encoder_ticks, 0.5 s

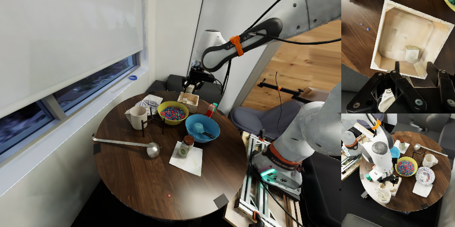R joints -1 2 -5 -127 -3 138 49, 564 -71 96, 12 -4 -99, 80 59 7, 54. Camera 312 572 468, 38 -66 -65, -81 -57 12
2031,2075,1989,598,2014,3621,2603,54

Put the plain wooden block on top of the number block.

2018,2102,2000,617,2032,3625,2597,54
